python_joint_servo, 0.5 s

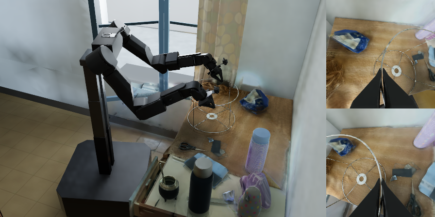R joints -35 -3 7 -81 -6 -16 72, 719 -145 219, 68 8 -73, -8 -98 -19, 4. L joints 49 -10 -16 58 33 -11 -63, 783 143 231, 59 -38 -71, -38 -91 17, 4. Torso joints 60. Base. Camera 563 -1631 1210, -7 82 -56, 100 9 0
right.servo_j([-0.614, -0.044, 0.125, -1.406, -0.113, -0.286, 1.260])
right.gripper.move(0.004)
left.servo_j([0.854, -0.174, -0.279, 1.020, 0.569, -0.189, -1.101])
left.gripper.move(0.004)
torso.move(0.060)
base.move(0.000, 0.000, 0.000)

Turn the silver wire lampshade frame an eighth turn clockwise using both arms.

right.servo_j([-0.563, -0.071, 0.187, -1.463, -0.037, -0.454, 1.261])
right.gripper.move(0.000)
left.servo_j([0.952, -0.176, -0.321, 0.787, 0.599, -0.370, -1.028])
left.gripper.move(0.000)
